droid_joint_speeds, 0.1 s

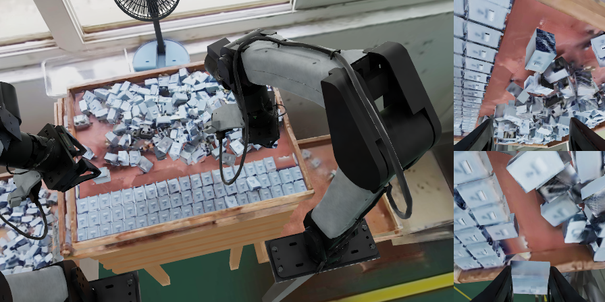R joints 22 93 60 -66 13 -54, 233 -177 80, -5 -27 -96, 97 -23 1, 28. L joints 6 76 48 -53 27 -109, 241 180 106, 18 -44 -88, 92 40 -1, 56. Camera -116 -6 737, 45 -11 -88, -22 -97 1

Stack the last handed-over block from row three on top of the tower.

[0.20, 0.25, 0.30, -0.18, -0.21, 0.92, 0.82, 0.00, 0.00, 0.00, 0.00, 0.00, 0.00, 0.42]
